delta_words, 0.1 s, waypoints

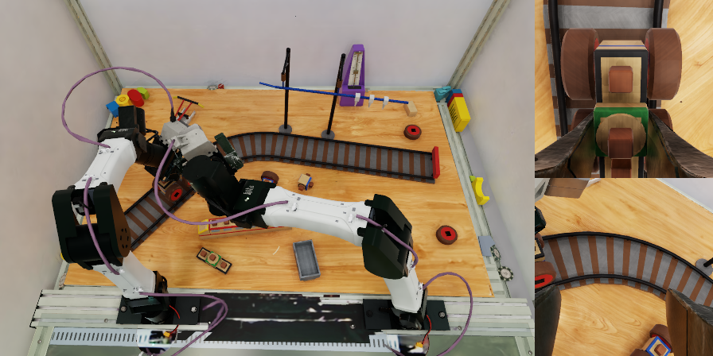R -148 704 485, -32 23 92, 88 -28 38, 71. L -282 859 535, 38 85 38, 77 -6 -64, 31. Camera 953, -2 86 51, 100 2 0

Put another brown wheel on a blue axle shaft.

R left 1 down 2 away 1 tipaway 0 open 1 L left 3 down 2 away 9 tipaway 2 tipleft 2 close 13
